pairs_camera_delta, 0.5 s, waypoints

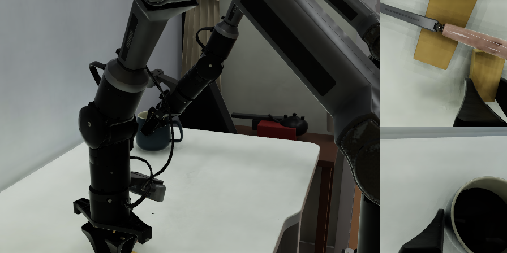R -91 -5 1239, -62 64 45, 35 -29 89, 88. L -117 203 744, -1 95 32, 79 20 -58, 28. Camera 439, 0 -95 -31

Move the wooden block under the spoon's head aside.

R: position x=+1 y=-23 z=-8 rotation rx=+0.0 ry=+0.0 rz=-0.1 grip=-41 | L: position x=-19 y=-22 z=-22 grip=-28
